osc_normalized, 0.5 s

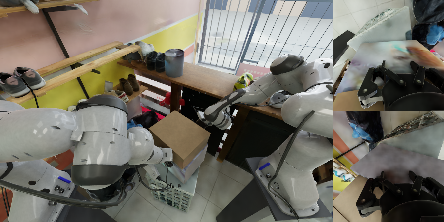R 402 -178 -232, -8 66 -75, -66 -59 -45, 88. L 231 -1 -234, 40 -26 -88, 74 65 14, 88. Camera -235 0 624, 73 -3 -69, -6 -100 -2

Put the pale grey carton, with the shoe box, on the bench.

[-0.031, 0.020, -0.082, 0.011, 0.022, 0.018, -0.99, 0.034, -0.047, -0.069, -0.017, -0.011, 0.002, -1.00]
